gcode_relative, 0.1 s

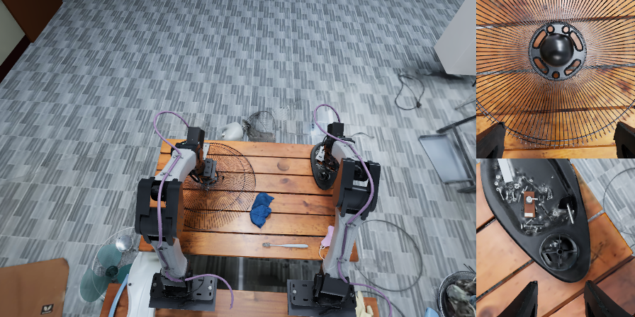R 492 -312 135, 26 -21 -94, -58 -81 2, 32. L 392 203 206, 26 -1 -97, -6 -100 0, 74. Camera -92 31 1112, 52 3 -85, 5 -100 -1

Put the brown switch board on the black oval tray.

T1 G91 G1 X-0.1 Y-0.4 Z0.1 A0.0 B0.0 C0.0 S33.7
T2 G91 G1 X0.0 Y0.0 Z0.0 A0.0 B0.0 C0.0 S74.4
